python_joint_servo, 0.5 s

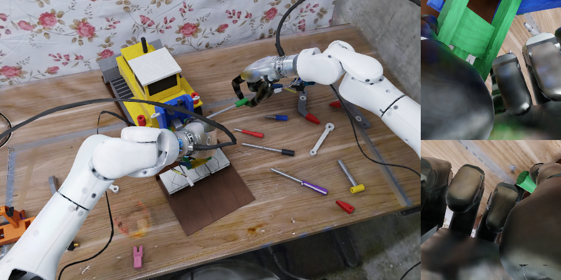R joints -17 -46 -38 -79 -29 13 37, 657 -186 131, -8 50 -86, -98 -21 -3, 14, tips 54 -142 239, 54 -166 239, 48 -134 149, 70 -130 139, 78 -143 115. L joints 17 33 48 -103 96 -53 -20, 563 -2 123, 60 14 -79, 22 -98 -1, 66, tips -33 120 243, -35 198 243, -7 147 143, 14 148 139, 24 161 123. Camera 64 92 893, 54 -16 -83, -29 -96 0
right.servo_j([-0.297, -0.809, -0.672, -1.371, -0.502, 0.233, 0.650])
right.gripper.move(0.014)
right.move_thumb(0.054, -0.142, 0.239)
right.move_index(0.054, -0.166, 0.239)
right.move_middle(0.048, -0.134, 0.149)
right.move_ring(0.070, -0.130, 0.139)
right.move_little(0.078, -0.143, 0.115)
left.servo_j([0.290, 0.582, 0.844, -1.793, 1.669, -0.920, -0.355])
left.gripper.move(0.066)
left.move_thumb(-0.033, 0.120, 0.243)
left.move_index(-0.035, 0.198, 0.243)
left.move_middle(-0.007, 0.147, 0.143)
left.move_ring(0.014, 0.148, 0.139)
left.move_little(0.024, 0.161, 0.123)

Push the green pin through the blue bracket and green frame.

right.servo_j([-0.535, -0.884, -0.603, -1.504, -0.656, 0.201, 0.190])
right.gripper.move(0.000)
left.gripper.move(0.023)
